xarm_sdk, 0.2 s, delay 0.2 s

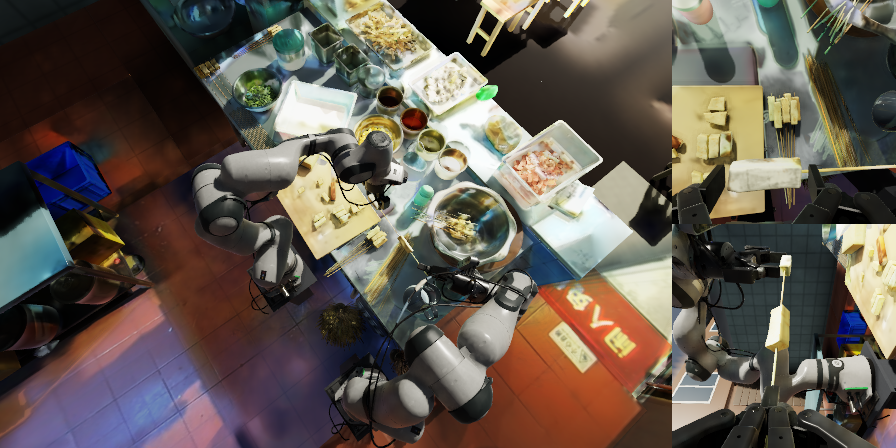R 392 -48 344, -50 86 0, -1 0 -100, 2. L 417 249 342, -1 -16 -99, -8 -98 16, 76. Camera 35 -19 1440, 18 24 -95, 80 -59 0
right.set_servo_cartesian([391.9, -47.5, 343.5, -89.9, 0.5, 30.3])
right.set_gripper_position(21)
left.set_servo_cartesian([417.3, 249.5, 341.6, 170.9, 0.0, -4.6])
left.set_gripper_position(726)

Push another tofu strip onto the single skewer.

right.set_servo_cartesian([391.8, -47.3, 343.2, -89.9, 0.4, 30.3])
right.set_gripper_position(0)
left.set_servo_cartesian([417.3, 250.8, 346.8, 170.1, -0.1, -4.3])
left.set_gripper_position(721)
